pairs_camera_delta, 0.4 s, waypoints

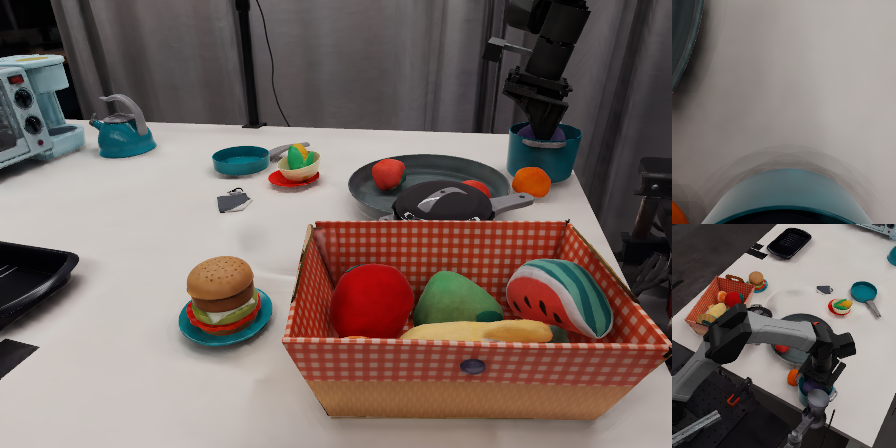R 359 -154 753, -19 82 53, 37 -44 82, 62. Camera 318, -5 -88 -48

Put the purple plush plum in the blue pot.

position x=+2 y=+4 z=-1 rotation rx=-0.7 ry=-0.6 rz=+0.2 grip=-39
